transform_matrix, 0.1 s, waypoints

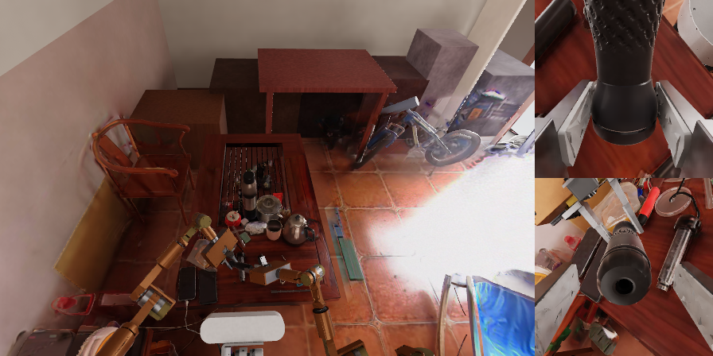R 482 -9 195, 44 70 -57, 50 -71 -48, 51. L 541 82 125, -32 -47 -82, -83 56 0, 32. Camera -40 -24 1272, 70 -5 -71, -4 -100 3
right matrix: 0.742 0.505 0.440 0.482 0.074 -0.715 0.695 -0.009 0.666 -0.484 -0.568 0.195; gripper: 0.051
left matrix: -0.460 -0.827 -0.323 0.541 -0.679 0.562 -0.472 0.082 0.572 0.002 -0.820 0.125; gripper: 0.032

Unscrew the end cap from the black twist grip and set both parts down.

right matrix: 0.736 0.512 0.444 0.483 0.076 -0.713 0.697 -0.008 0.673 -0.479 -0.563 0.194; gripper: 0.050
left matrix: -0.458 -0.827 -0.325 0.539 -0.681 0.562 -0.469 0.085 0.571 0.006 -0.821 0.123; gripper: 0.000
